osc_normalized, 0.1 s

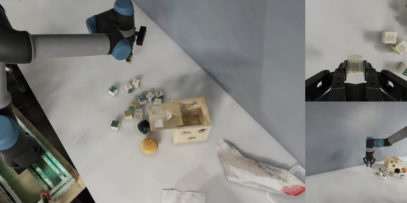R 626 -39 106, 0 0 -100, -85 -52 0, 28. Camera 56 -717 1089, 39 36 -85, 68 -73 0

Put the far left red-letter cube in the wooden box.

[0.025, -0.119, 0.034, -0.001, -0.001, 0.069, 0.72]
